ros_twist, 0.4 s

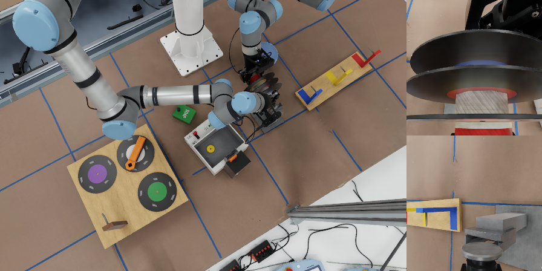R 527 112 223, -2 56 -83, 2 -83 -56, 34. L 404 110 225, 38 1 -92, 3 -100 0, 61. Camera 787 -377 1445, -22 13 -97, 50 86 0

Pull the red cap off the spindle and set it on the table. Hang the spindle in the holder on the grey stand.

right_twist: {linear: {x: -0.002, y: 0.005, z: -0.025}, angular: {x: 0.00, y: 0.05, z: 0.00}}
right_gripper: {position: 0.000}
left_twist: {linear: {x: -0.002, y: 0.008, z: -0.023}, angular: {x: 0.00, y: 0.04, z: -0.02}}
left_gripper: {position: 0.021}
